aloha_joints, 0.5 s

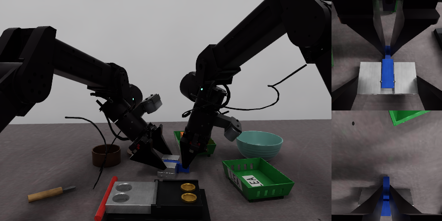R joints 23 124 95 -49 -13 129, 411 -87 26, 8 29 -95, -96 27 0, 7. L joints -27 147 128 -59 43 74, 425 -38 31, -18 -68 -71, -97 26 0, 74. Camera -224 4 307, 97 -7 -23, -7 -100 0
[-0.471, 2.569, 2.240, -1.034, 0.744, 1.300, 0.81, 0.397, 2.172, 1.664, -0.850, -0.230, 2.257, 0.08]

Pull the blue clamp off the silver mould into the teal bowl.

[-0.473, 2.567, 2.232, -1.024, 0.745, 1.294, 0.67, 0.343, 2.122, 1.584, -0.856, -0.213, 2.199, 0.00]
